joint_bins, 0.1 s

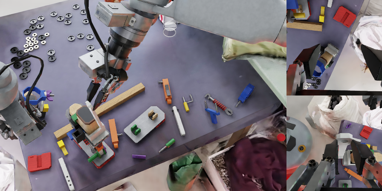R joints 52 58 -77 76 59 -17 -76, 487 9 438, -19 58 -79, 95 31 0, 22. L joints -53 -59 95 -83 -2 -29 63, 587 195 272, 18 5 -98, -29 96 0, 64. Camera 107 52 1030, 50 -23 -84, -42 -91 0

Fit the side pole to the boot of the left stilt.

125 130 129 125 129 130 128 23 128 128 128 128 128 128 128 164
